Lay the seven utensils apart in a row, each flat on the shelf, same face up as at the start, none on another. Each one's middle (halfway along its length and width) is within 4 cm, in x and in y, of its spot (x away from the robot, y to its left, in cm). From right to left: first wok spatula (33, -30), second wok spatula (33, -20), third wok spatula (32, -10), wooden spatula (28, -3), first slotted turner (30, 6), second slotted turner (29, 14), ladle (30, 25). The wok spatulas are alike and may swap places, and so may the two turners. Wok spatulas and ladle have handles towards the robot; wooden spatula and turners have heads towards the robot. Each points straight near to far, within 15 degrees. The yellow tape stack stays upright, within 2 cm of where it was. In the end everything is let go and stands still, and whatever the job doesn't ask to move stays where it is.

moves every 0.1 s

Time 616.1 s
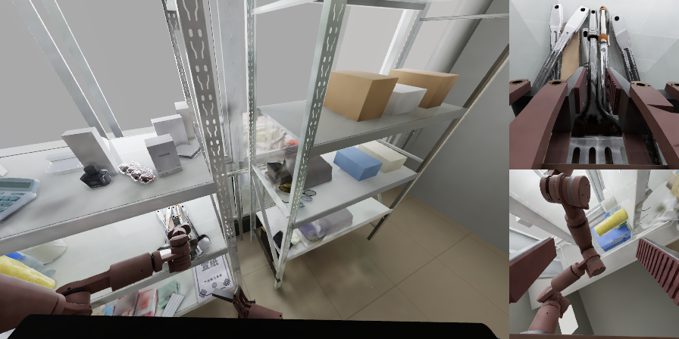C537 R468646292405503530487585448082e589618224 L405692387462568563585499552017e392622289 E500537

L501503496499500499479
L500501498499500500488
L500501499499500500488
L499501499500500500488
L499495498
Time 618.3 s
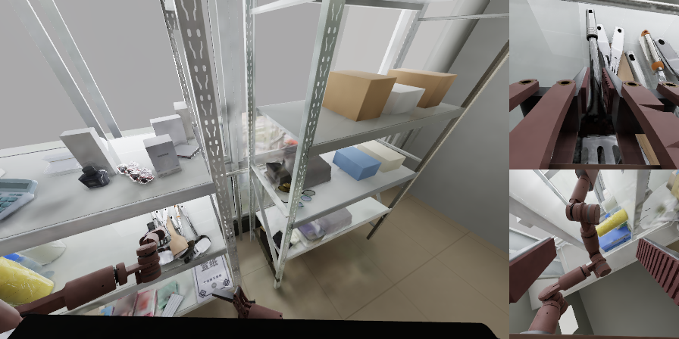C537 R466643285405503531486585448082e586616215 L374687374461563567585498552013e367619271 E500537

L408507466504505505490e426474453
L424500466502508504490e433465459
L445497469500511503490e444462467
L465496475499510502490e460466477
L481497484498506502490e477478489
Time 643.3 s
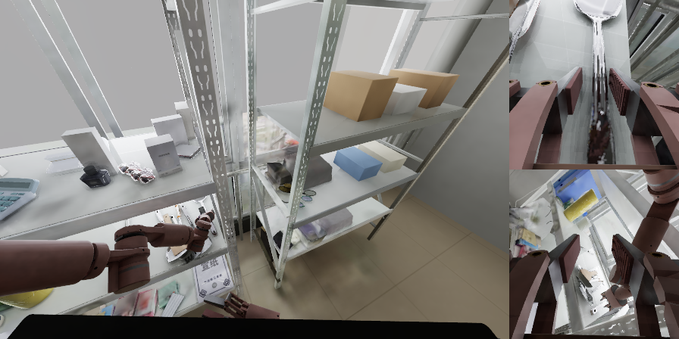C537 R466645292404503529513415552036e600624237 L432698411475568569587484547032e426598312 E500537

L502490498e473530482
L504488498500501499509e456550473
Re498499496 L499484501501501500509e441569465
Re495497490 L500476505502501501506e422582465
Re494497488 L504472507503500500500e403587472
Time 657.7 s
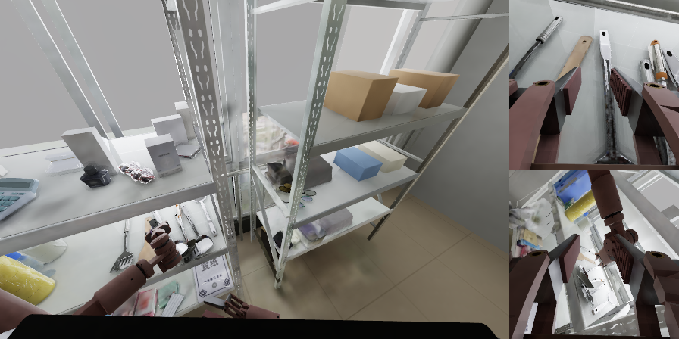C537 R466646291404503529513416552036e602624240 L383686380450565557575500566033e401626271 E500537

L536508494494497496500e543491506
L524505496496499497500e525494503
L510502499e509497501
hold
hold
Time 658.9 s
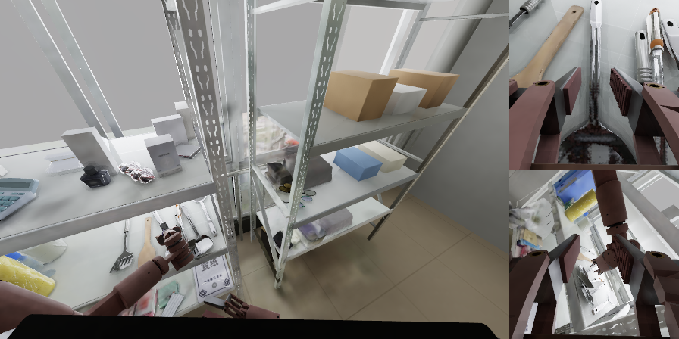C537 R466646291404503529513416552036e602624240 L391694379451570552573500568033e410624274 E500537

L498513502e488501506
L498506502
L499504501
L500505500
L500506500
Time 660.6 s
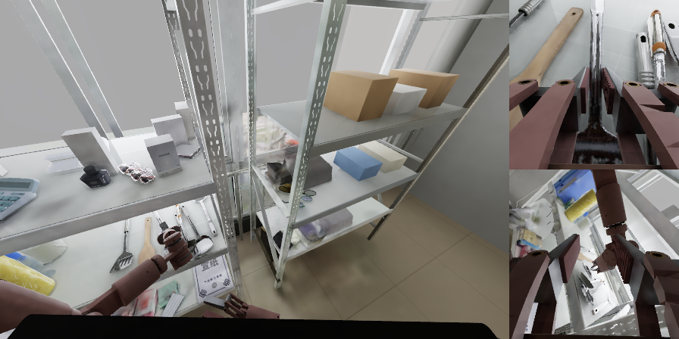C537 R466646291404503529513416552036e602624240 L390693380451570553573500568014e407625276 E500537

L501486500e495501498
L500486500
L500485500
L500490500
L500497500
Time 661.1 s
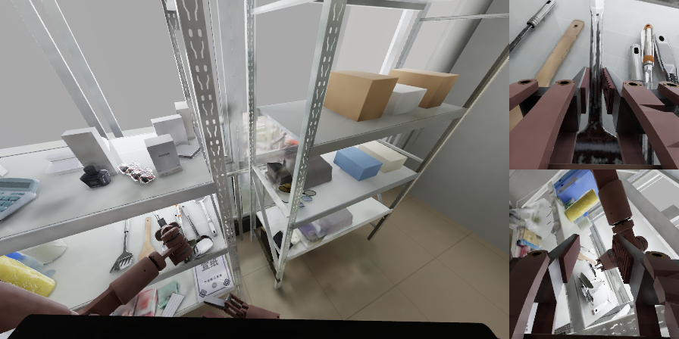C537 R466646291404503529513416552036e602624240 L390687380451569553573501568014e407625275 E500537

hold
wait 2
L499500501501501499490e497501497
L496500503504501498490e491503492
L493500503508501497490e483505486
L492499503511503495490e475506478
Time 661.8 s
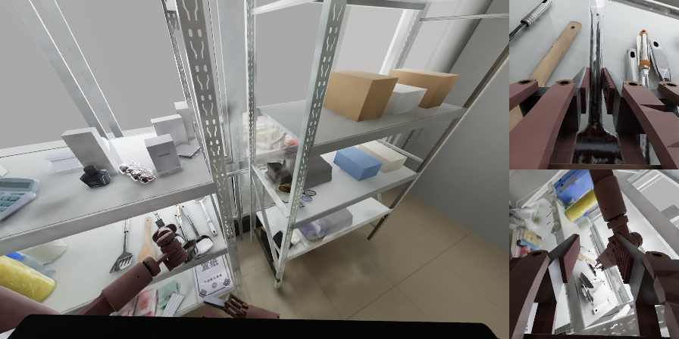C537 R466646291404503529513416552036e602624240 L389687381455567560575491566014e401626271 E500537

L494498501513505492490e468506471
L500497497514507490490e462504465
L509496490513510487490e457500461
L521494481512512484490e454495456
L533492469509515481490e452488453
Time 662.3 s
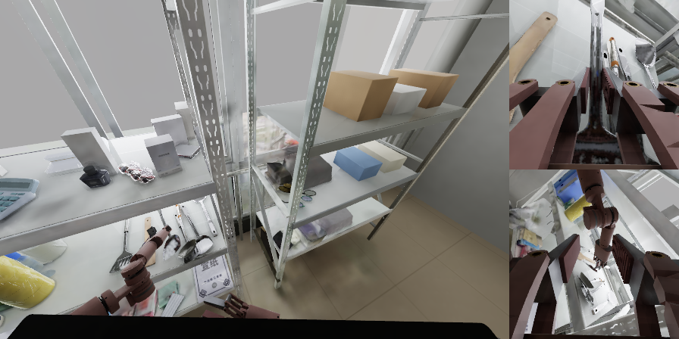C537 R464643284405503530514416552036e599622231 L395681371486557581577455545014e378623246 E500537

L547491456505517477490e451481452
L557488441501518474490e451475453
L565484427497519472490e453468455
L567479415492519470490e456463459
L566471408488518470490e460460465
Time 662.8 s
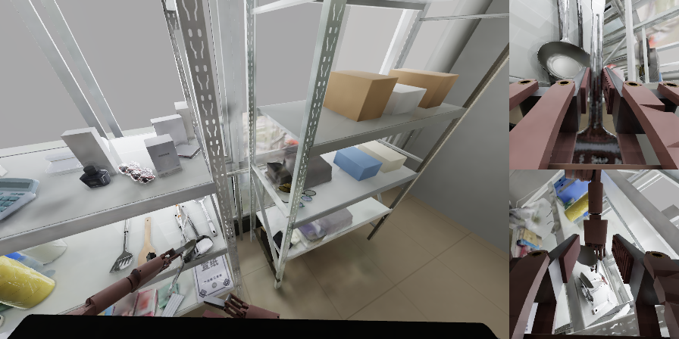C537 R464643284405503530514416552036e599622231 L425672340538553575558422526014e355611226 E500537

L561464406485516470490e464459471
L554458408483514472490e469459477
L544454416483513475490e474462482
L535453428483511477490e479466487
L525458443486508482490e484472491
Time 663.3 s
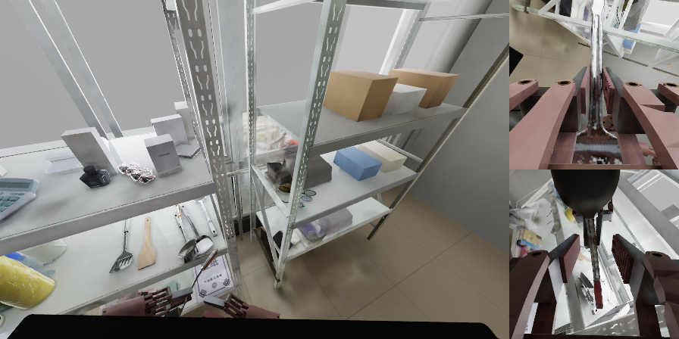C537 R464643284405503530514416552036e599622231 L452647291581541543520413545014e338590215 E500537

L517468459490506488490e489479494
L509481477493503493490e493488497
L503493491498501498490e497495499
L501498498
hold
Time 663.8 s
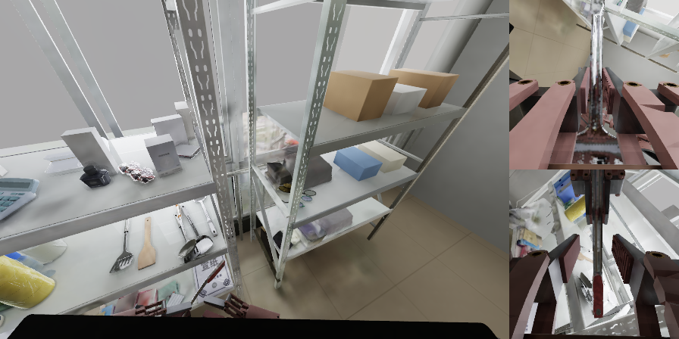C537 R464643284405503530514416552036e599622231 L455640282586537536515415551014e336586214 E500537

hold
hold
R497504501 L504504499
R493509503 L507508498
R491510504 L509509498
R492510504e483497495 L509510498
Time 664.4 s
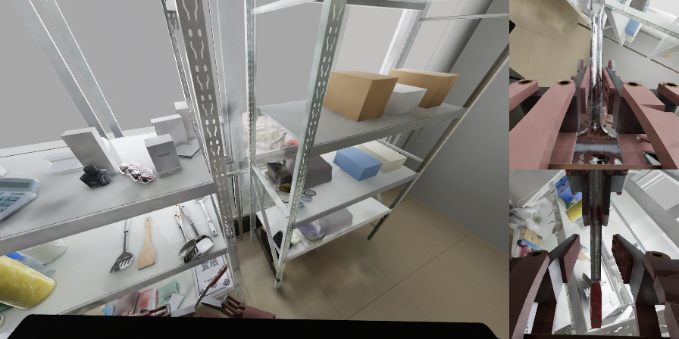C537 R462647285405503530514416552036e595622232 L457644280586537536515416552014e338588213 E500537

R492510504e481496493 L509509498
R493510503 L508508498
R496504502500501500463 L505504500
R499500500500501500463 Le498501504
R500499500500500500475
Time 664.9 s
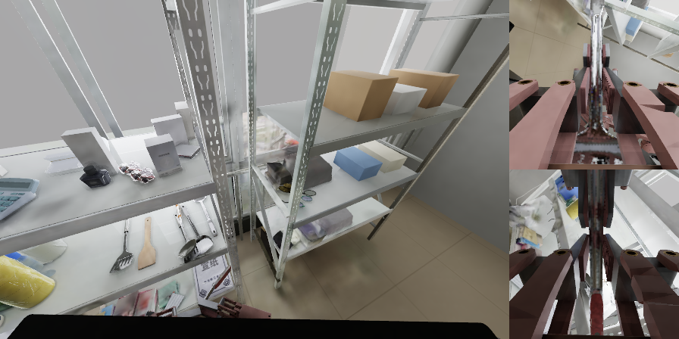C537 R460650286405503531514416552015e590621230 L460647280586537536515415551014e341591213 E500537

R500500500500500500486
R500500500500500500486
R500499500500500500486
L500499500500500500523
L500500500500500500523
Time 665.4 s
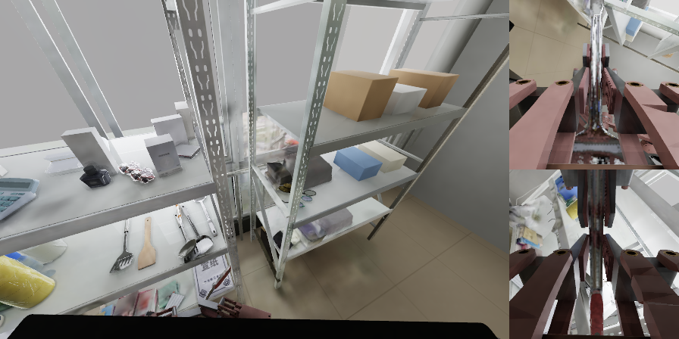C537 R460650286405503531514416552015e590621230 L460647280586537536515415551023e340591213 E500537

L500500500500500500519
L499499500500500500505
hold
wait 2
L494500501
L489500503
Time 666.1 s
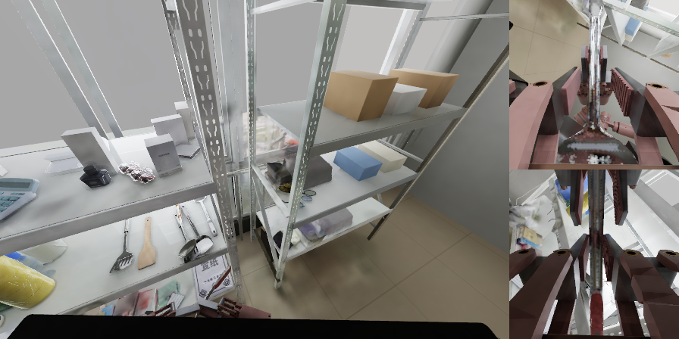C537 R460650286405503531514416552015e590621230 L459646281586536536514415551035e340591213 E500537

L486500504
L486500504
L492500502
R500500500521499494490 L498500500
R500500500543498488490
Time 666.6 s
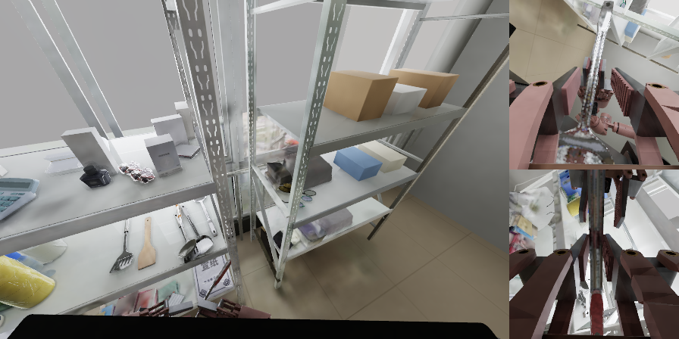C537 R460650286405503530506405530015e589621229 L455646282586537536515415551035e338588213 E500537

R500500500548499486490
R500500500548499486490e490495487
R500499500547499487490
R500500501547499487490
R500500501548499487490
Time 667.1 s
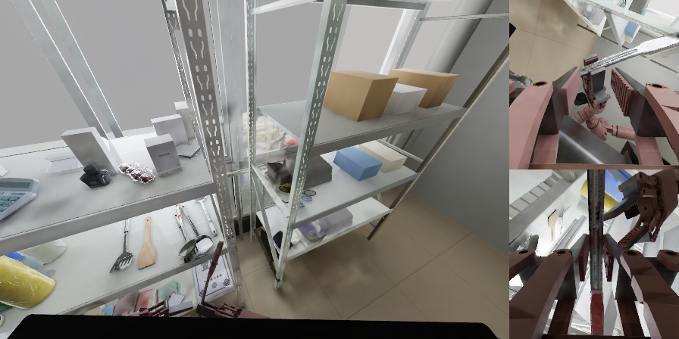C537 R461652293404503529480422441015e587621233 L456649289585537538514415551035e341591218 E500537

R500499500548498487490
R500500500547499486490
R500500501547499486490
R500499500547499487490
R500499500548498487490
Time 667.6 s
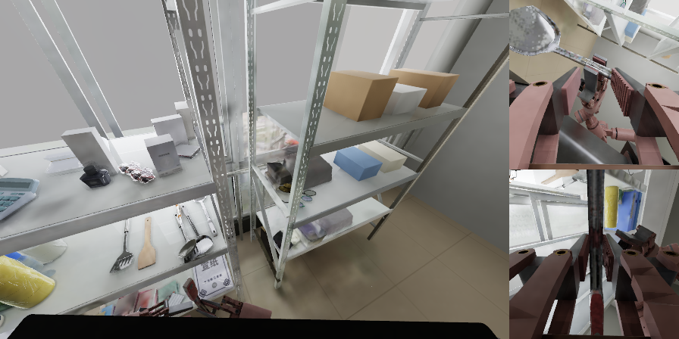C537 R461652293404503529472508404015e583619230 L456649289585537538514415551035e341591218 E500537

R500500500548498487490
R500500501548499487490
R500500501547499487490
R500500500547499486490
R500500500526500492490 L505500498
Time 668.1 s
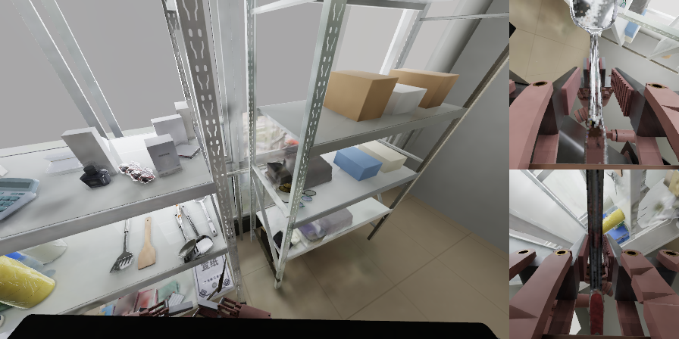C537 R461653293404504529487584447015e580618228 L457649289585537537514415552035e341591218 E500537

R500499500504500499490 L511500497
Re505503504 L512499497
Re506503504 L511498497
L510498497
L507499499
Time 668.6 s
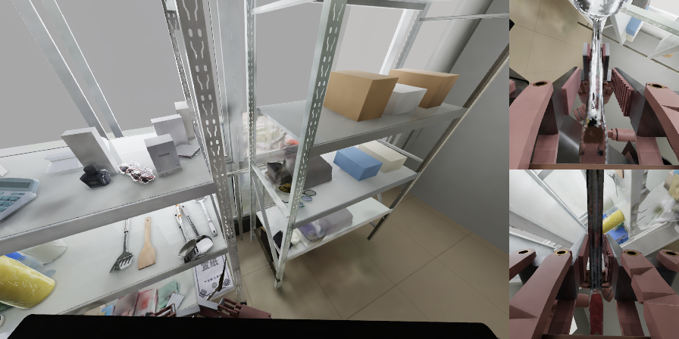C537 R461653293404504529487584448015e581618229 L462649287585537537513416552035e343593218 E500537

L503499500500500500465
L501499500500500500465
L500499500500500500476
L500500500500500500484
L500500500500500500484
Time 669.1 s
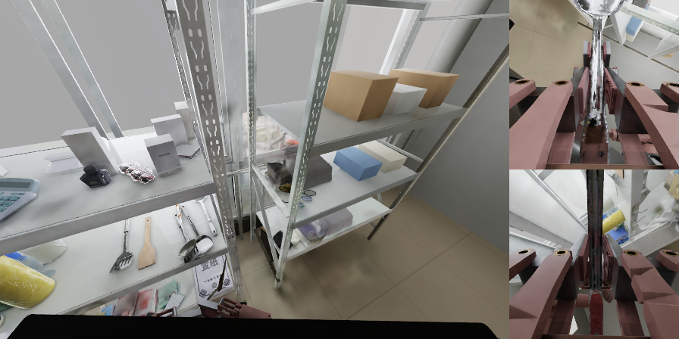C537 R461653293404504529487584447015e581618229 L462649287585537537514416552017e343594218 E500537

L500499500500500500484
R500499500500500500524
R500499500500500500524
R500500500500500500519
hold
hold
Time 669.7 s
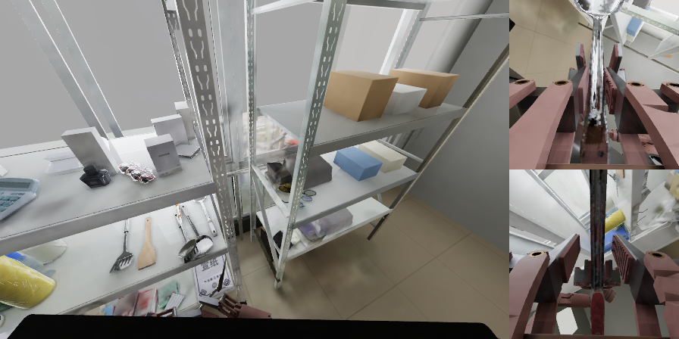C537 R461653293404504529487584448036e582618228 L462649287585537537514416552017e343593218 E500537

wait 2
R504495499 L496495501
R507490498 L492491503
R509489497 L491490503
R509489497 L491490502
R509490497 L491490502
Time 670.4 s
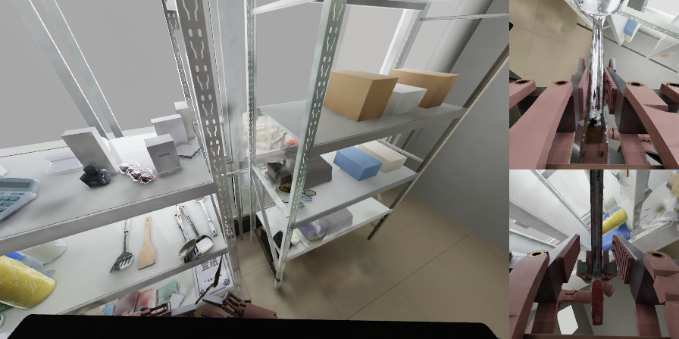C537 R465647293404503529487584448036e586619226 L459644288585537538514415552017e340590219 E500537

R508490497 L492491502
R505495498 L495495500
R502499499 L498498500
L500499500
hold
L499503503502500501490e501501500
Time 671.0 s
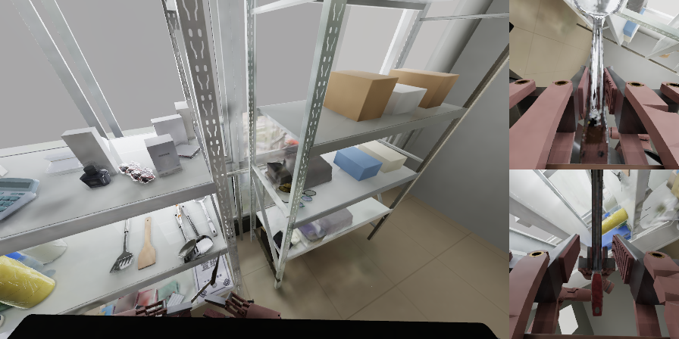C537 R465643285405503531486584448036e586616216 L455640282586537536515415551017e335586215 E500537

L494512513505499505490e503506502
L488524525508498510490e506512505
L482533539513497515490e509519508
L475539552516496519490e513524511
L467542564517495523490e515528515
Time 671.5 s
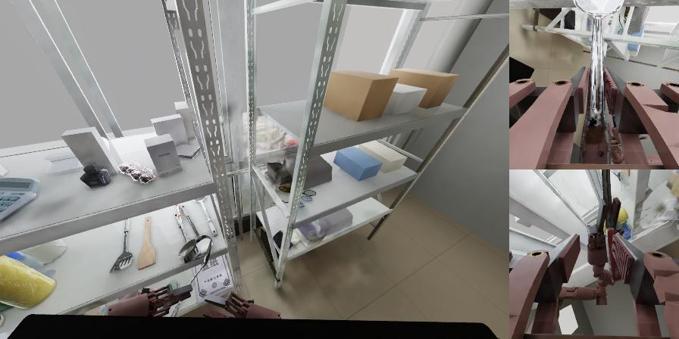C537 R467646292404503529487584448036e589619225 L447660308571548551535413533017e343597224 E500537

L459542574518494526490e519531519
L452539579517492528490e522533522
L445534583516492530490e524532526
L441527583514491530490e527532531
L438521579510490530490e529530534
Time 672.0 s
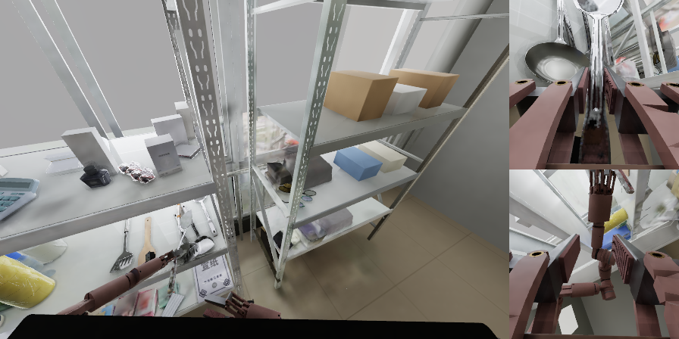C537 R467646292404503529487584448036e589619225 L422679346536559573572433518017e354612235 E500537

L439515572506490529490e531527537
L443511562503490526490e532523538
L448509551500491524490e532519538
L455506541496492521490e531515538
L464504532494492518490e530511537
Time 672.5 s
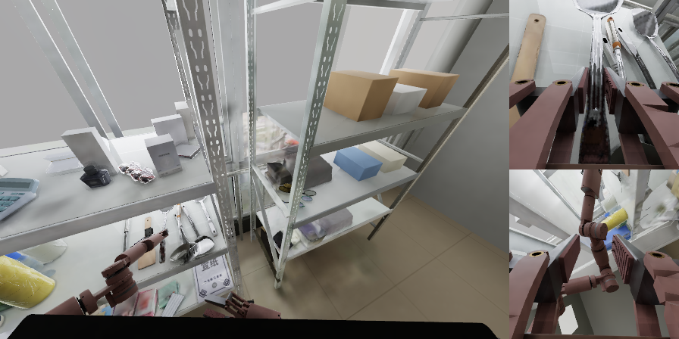C537 R467646292404503529487584448036e589619225 L390687378489564576592479532017e371624255 E500537

L474504523493494515490e528507533
L482503516492496512490e525504528
L488502511493497508490e520502523
L493501507495498505490e514500517
L497500504497498503490e508500510
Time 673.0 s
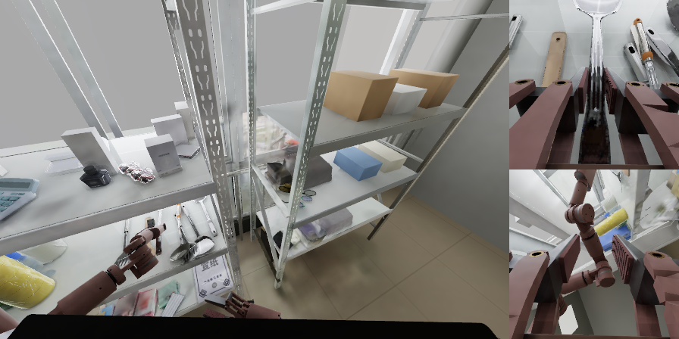C537 R465643285405503531486584448036e586616216 L381687378473569567593500537017e380624261 E500537

L500499502e504500504
hold
hold
hold
hold
L499505501
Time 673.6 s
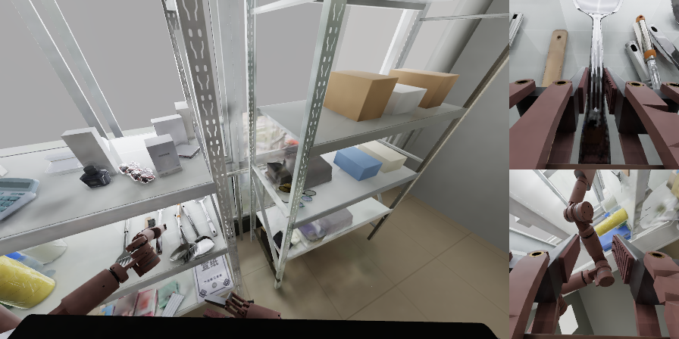C537 R465643285405503531486584448036e586616216 L381688378472570566592501538017e381624262 E500537

L499511502
L499513502
L499513502
L499513502
L499509502
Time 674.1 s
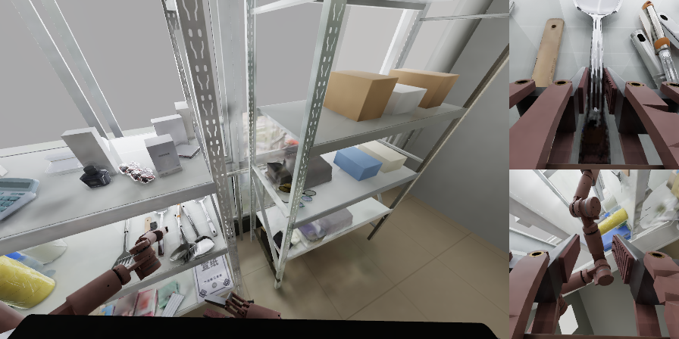C537 R465643285405503531486584448036e586616216 L380695379472570566592501538017e381624264 E500537

L500505501
L500504500
L500504500
L500504501
L500502500500500500515
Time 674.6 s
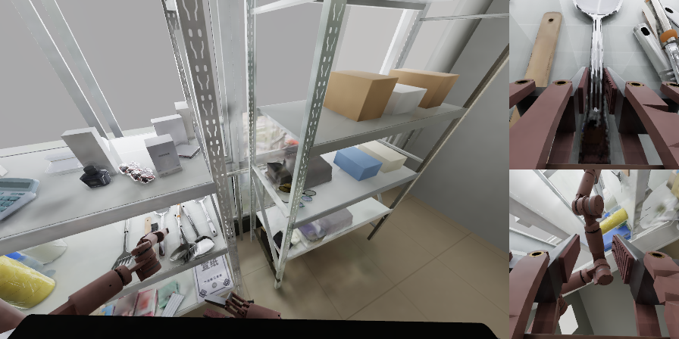C537 R465643285405503531486584448036e586616216 L380697379472570566592501538017e382624265 E500537

L500500500500500500515
L500500500500500500513
hold
hold
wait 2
L500494499
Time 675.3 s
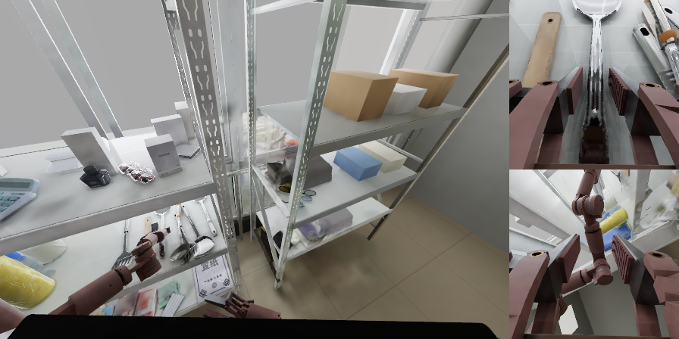C537 R465643285405503531486584448036e586616216 L380697380472570566592501538029e382624265 E500537

L500487499
L500490500
L501491499500500500493
L501487498500500500493
L501485499500501500495
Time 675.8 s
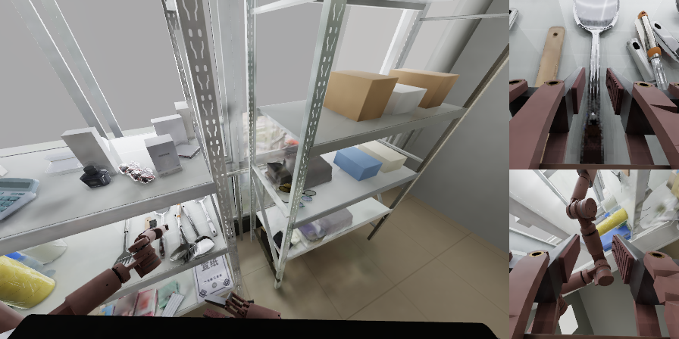C537 R465643285405503531486584448036e586616216 L381690380472569567593500538024e381624263 E500537

L501486498
L501486498
L501487498
L501493499
hold
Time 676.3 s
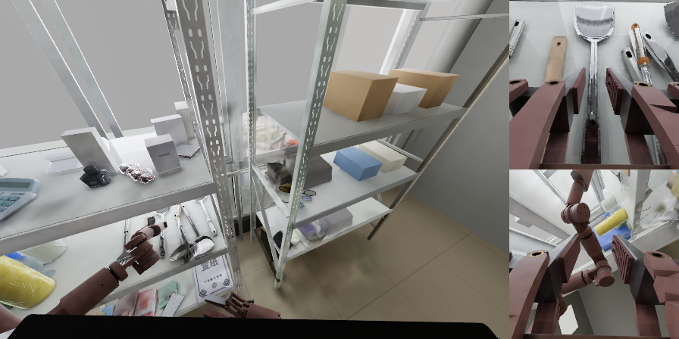C537 R465643285405503531486584448036e586616216 L382684379473569567593500537023e381624262 E500537

hold
hold
L517502493e512502497
L556501481499499500500e538504491
L584494474e557503488
L571487481501500499500e548500489
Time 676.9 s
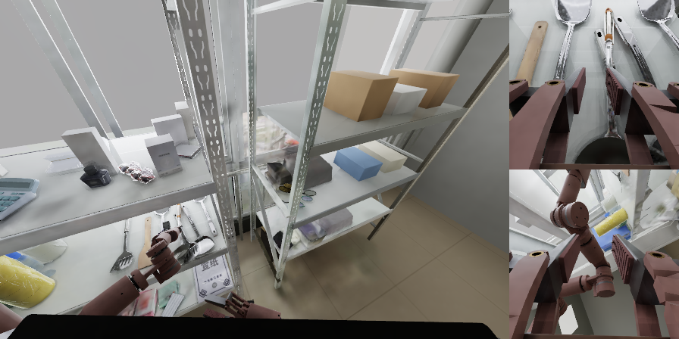C537 R467646292404503529487584448036e589619225 L405685377471570566592501540023e397628265 E500537

L532492492e521499494
L506499498
hold
hold
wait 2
L497502498
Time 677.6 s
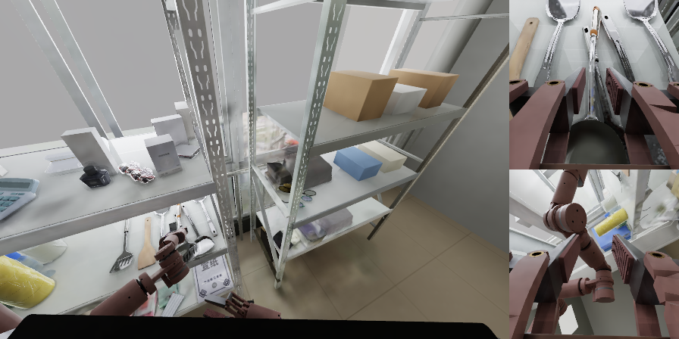C537 R465643285405503531486584448036e586616216 L409682369473569566592500538023e400625257 E500537

L494505496
L495510496
L498513498
L499514500
L500514500
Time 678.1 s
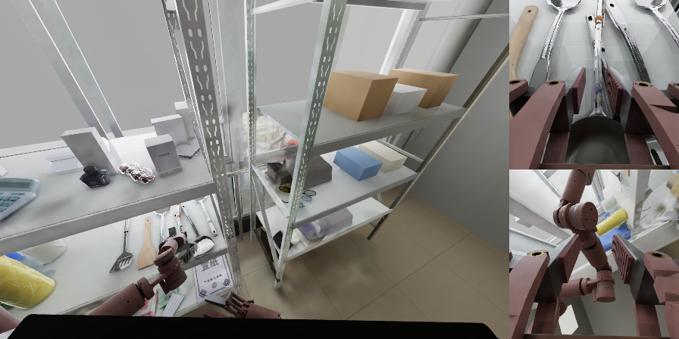C537 R465643285405503531486584448036e586616216 L407689367472570566592500539023e398625256 E500537

L500513500
L500510500
L499507500
L500506501
L500506501
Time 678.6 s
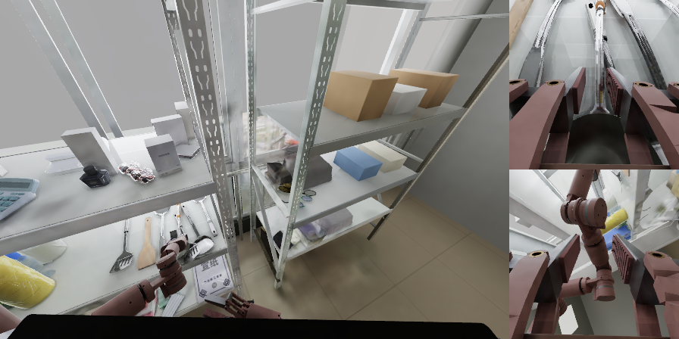C537 R465643285405503531486584448036e586616216 L407694367472570566592500539023e397625257 E500537

L500503500500500500477
L499500500500500500477
L499500500500500500487
L500500500500500500490
L500499500500500500490
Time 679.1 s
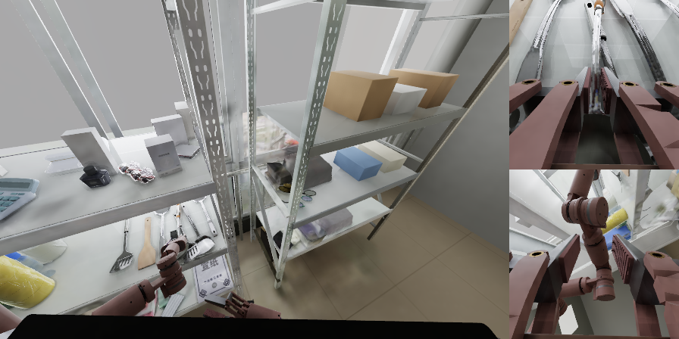C537 R465643285405503531486584448036e586616216 L407694368472569566592500538011e397625257 E500537

L500499500500500500490
L500494500
L500488500
L500485500
L501485500
L501488500
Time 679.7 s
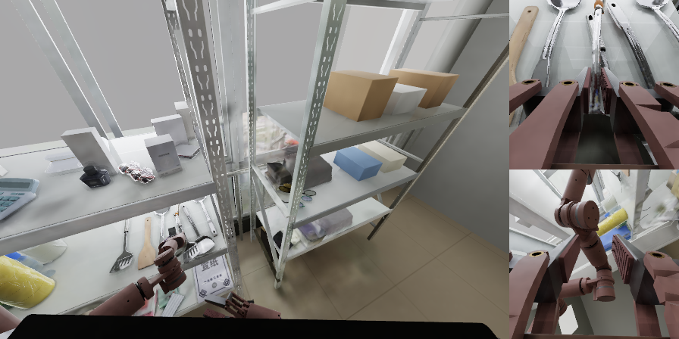C537 R465643285405503531486584448036e586616216 L407689368472569566592501538011e398625257 E500537

L500488500
L500487500
L501486500
L501485500
L500488500
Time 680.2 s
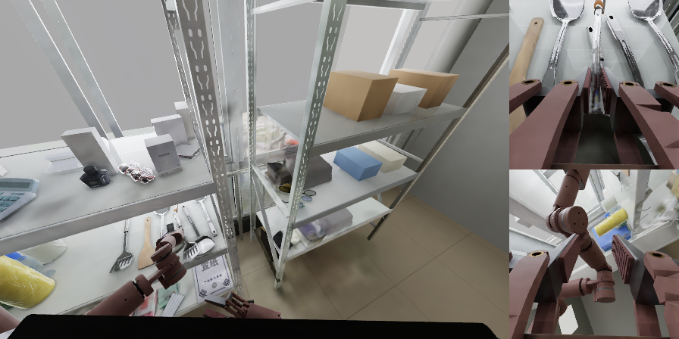C537 R465643285405503531486584448036e586616216 L407681368472569566592501538011e398625256 E500537

L500494500
hold
hold
hold
L501500500501500499490e499500498
L501502498502501497490e491500493
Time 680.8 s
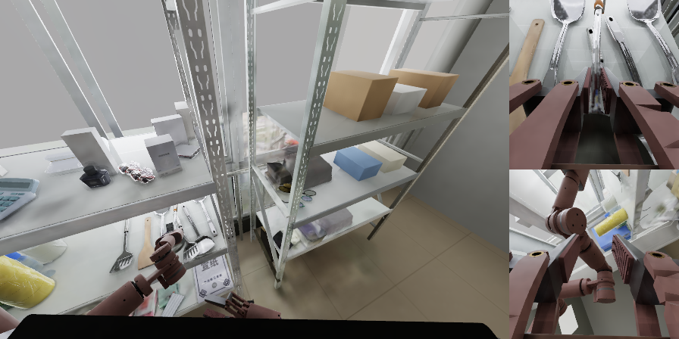C537 R465643285405503531486584448036e586616216 L407681368473569567592499538011e397625255 E500537

L502505494504502493490e481501486
L505507490505504489490e471500477
L510507483505506486490e464498471
L516506474505507483490e458494466
L524503464504509479490e453489462
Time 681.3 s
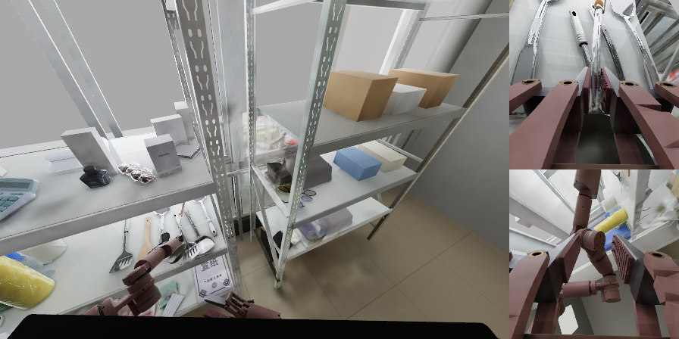C537 R465643285405503531486584448036e586616216 L414683359499567574591470528011e380624242 E500537

L533499452501510475490e450482460
L540494440497510472490e450476461
L545486429494510470490e450469462
L547477421490510468490e452464465
L547467416487509467490e455460470
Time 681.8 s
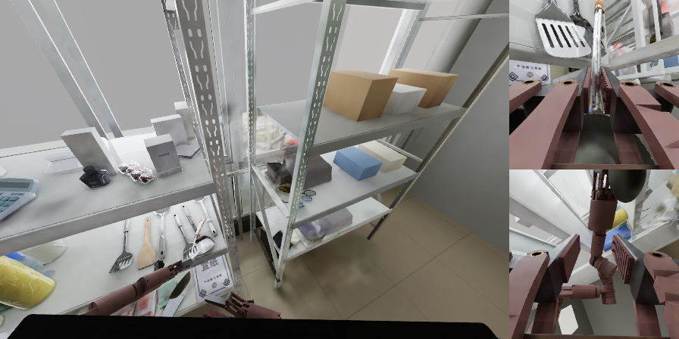C537 R465643285405503531486584448036e586616216 L437674324549560563565427520011e354609224 E500537

L544458417484507467490e459458475
L539452422482507469490e464459481
L531447431482505472490e469461486
L524447443483503475490e474464491
L517454456485502479490e480471494
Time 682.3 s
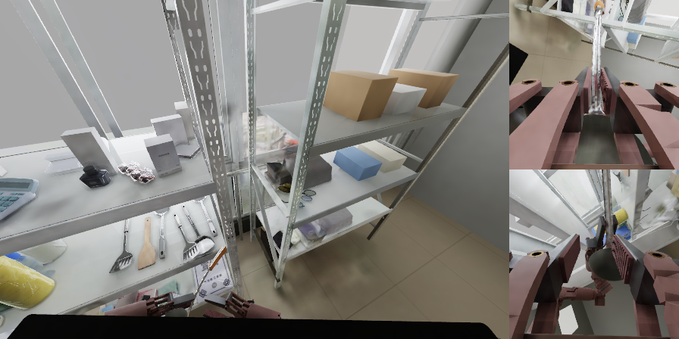C537 R465643285405503531486584448036e586616216 L453648288581542540524413543011e337591217 E500537

L511465470488501485490e486478497
L505479483493500491490e493487498
L502491493497500496490e498494498
L500498498
hold
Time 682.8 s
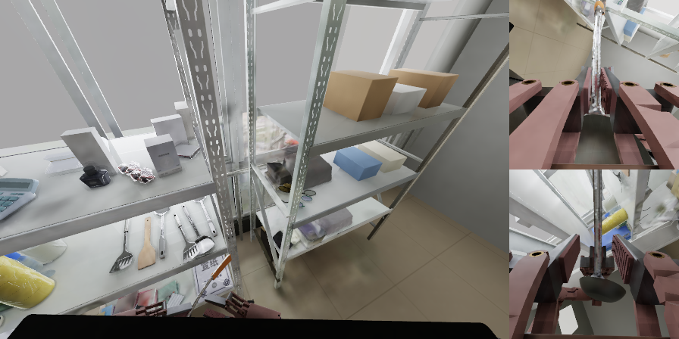C537 R465643285405503531486584448036e585616216 L455640282586537536514416552011e334586216 E500537

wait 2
R496504500 L504503499
R492508501 L507507498
R490509501 L509508498
R490509502 L509508498
R490509502 L508508498
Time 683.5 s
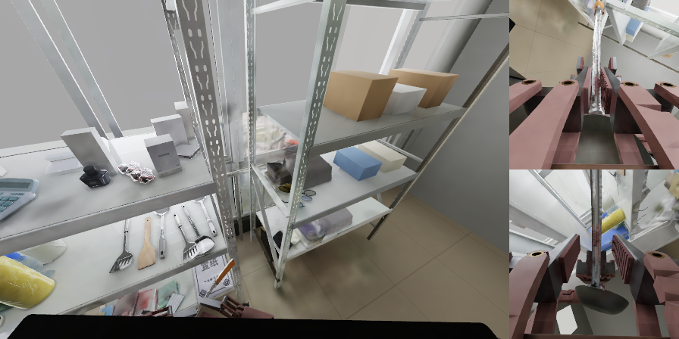C537 R461648284405504530487584448036e581616218 L458645280586537535515416552011e337589215 E500537

R491510502 L508508499
R494507501 L506505499
R497502501500500500463 L503501500
R499499500500500500463
R500499500500500500475
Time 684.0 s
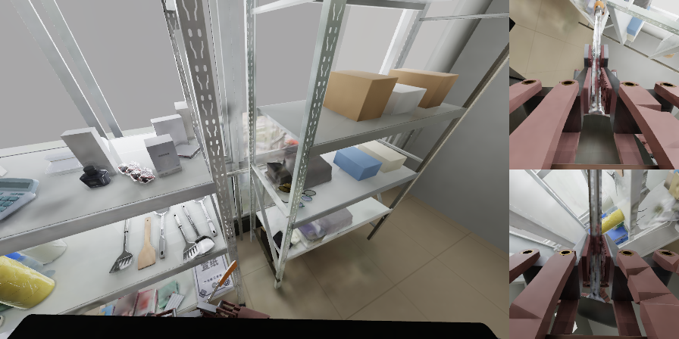C537 R459651285405504530487584448011e578615220 L460647280586537536515416552011e339591215 E500537

R500499500500500500489
R500500500500500500490
R500500500500500500490
L500499500500500500526
L500499500500500500526
L500499500500500500522
L500500500500500500506
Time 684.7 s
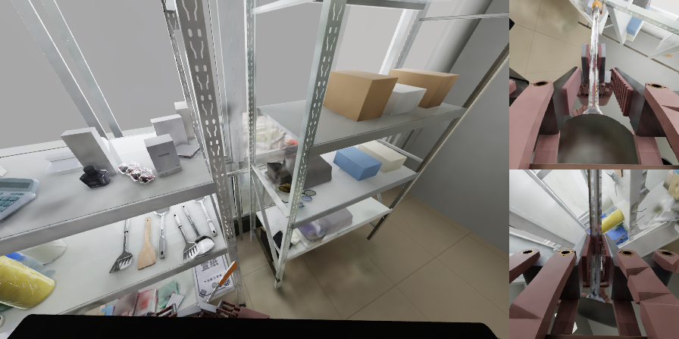C537 R459651285405504530487584448011e578615220 L460647280586537536514416552034e339591215 E500537

hold
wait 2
L494500502
L488500503
L486501503
L486501503
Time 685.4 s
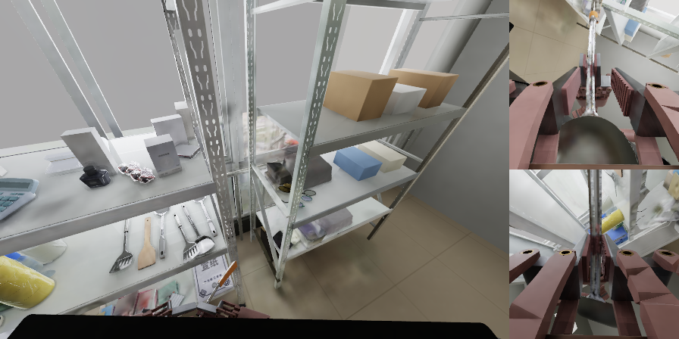C537 R459651285405504530487584448011e578616220 L456646282586536536514415551035e337589216 E500537

Re505502503 L492500502
R500499500478501506490e508504506 L498500501
R500499499457501513490
R500499500453501514490
R500500500452501513490
